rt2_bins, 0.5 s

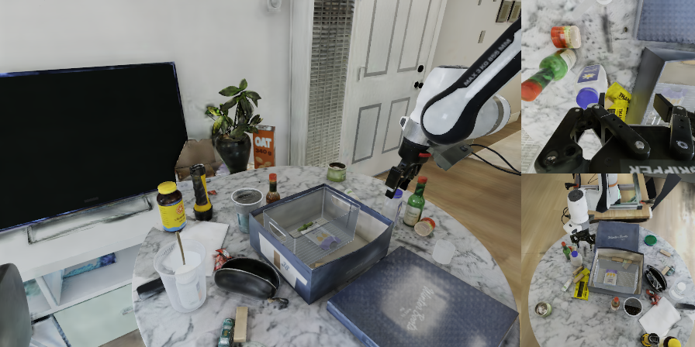R 481 -155 172, 16 0 -99, 10 99 1, 72. Camera 252 595 587, 65 -61 -45, -69 -72 -2

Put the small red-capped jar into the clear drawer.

0 98 93 120 126 119 133 46
